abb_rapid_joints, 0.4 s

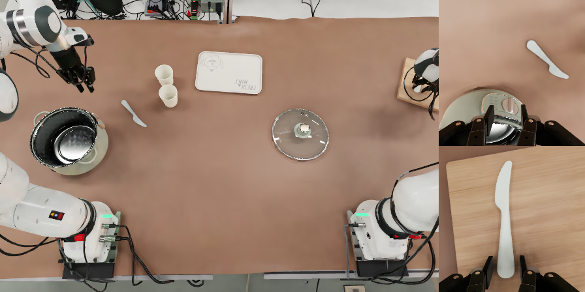R joints -16 33 -13 -118 18 164 -10, 566 -848 36, 22 -14 -97, -54 -84 0, 39. L joints -14 11 20 -120 -7 111 18, 472 563 174, -32 -10 -94, -11 -98 15, 40. Camera -93 68 1033, 36 -1 -93, -1 -100 1
T_ROB_R: MoveAbsJ [-15.6,32.9,-12.5,-118.2,18.4,164.4,-9.6], vmax, fine, tool0;
T_ROB_R: g_MoveTo 38.6;
T_ROB_L: MoveAbsJ [-14.0,10.9,20.2,-120.4,-7.4,111.1,18.0], vmax, fine, tool0;
T_ROB_L: g_MoveTo 40.2;

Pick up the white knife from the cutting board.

T_ROB_R: MoveAbsJ [-15.5,32.7,-12.5,-118.5,18.4,164.5,-9.6], vmax, fine, tool0;
T_ROB_R: g_MoveTo 38.4;
T_ROB_L: MoveAbsJ [-12.1,-1.6,20.4,-134.9,3.1,123.2,44.5], vmax, fine, tool0;
T_ROB_L: g_MoveTo 51.8;
